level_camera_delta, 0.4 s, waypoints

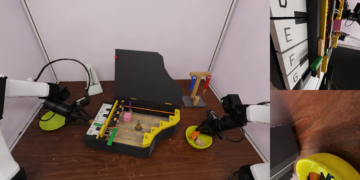R 299 578 416, -58 77 28, 68 64 -36, 11. L -218 509 424, 89 41 -20, 40 -91 -10, 37. Camera 630, 0 62 78, 100 1 0

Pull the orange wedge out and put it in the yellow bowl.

R500500502502500499515 L500500500499500500499
